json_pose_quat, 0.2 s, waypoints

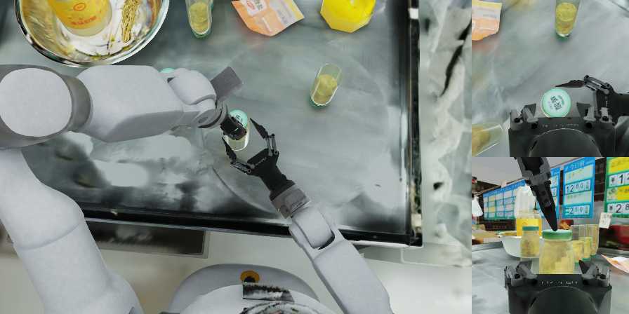R 462 73 109, 77 64 0, 64 -77 0, 81. L 465 80 173, 22 -26 -94, -76 -65 0, 70. Camera 93 45 1263, 25 2 -97, 9 -100 0
{"right": {"position": [0.462, 0.073, 0.109], "rotation": [0.241, -0.664, -0.242, -0.665], "gripper": 0.081}, "left": {"position": [0.465, 0.080, 0.173], "rotation": [0.075, 0.893, -0.414, 0.158], "gripper": 0.070}}

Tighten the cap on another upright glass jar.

{"right": {"position": [0.465, 0.076, 0.108], "rotation": [0.241, -0.664, -0.244, -0.665], "gripper": 0.080}, "left": {"position": [0.467, 0.078, 0.168], "rotation": [0.074, 0.893, -0.414, 0.159]}}
